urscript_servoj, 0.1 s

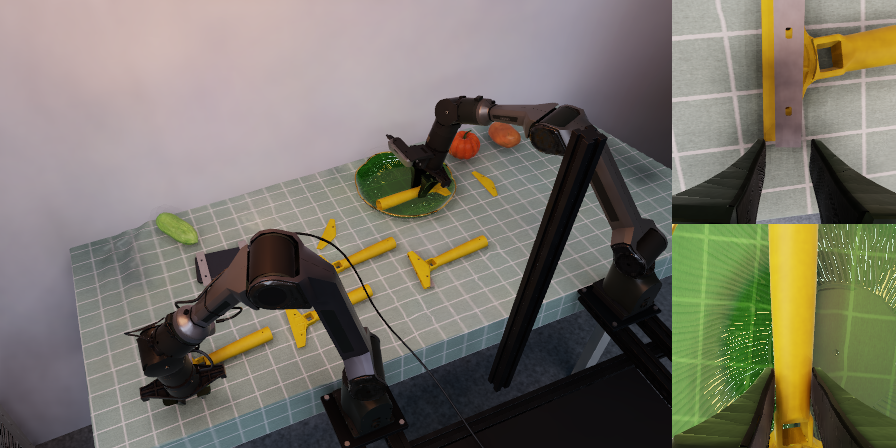R joints 18 136 -107 18 60 -84, 447 -81 33, 1 27 -96, 100 7 3, 23. L joints 70 111 -57 -20 46 92, 149 566 22, 18 -10 -98, -15 -99 8, 29. Camera -459 557 1016, 64 -29 -71, -42 -91 0
servoj([0.3141, 2.3700, -1.8745, 0.3102, 1.0532, -1.4608]) # right
rq_move(195) # right
servoj([1.2289, 1.9355, -0.9881, -0.3541, 0.7959, 1.6031]) # left
rq_move(180) # left

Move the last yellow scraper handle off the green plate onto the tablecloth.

servoj([0.3154, 2.3657, -1.8699, 0.3101, 1.0528, -1.4589]) # right
rq_move(206) # right
servoj([1.2287, 1.9303, -0.9898, -0.3515, 0.8027, 1.5992]) # left
rq_move(179) # left
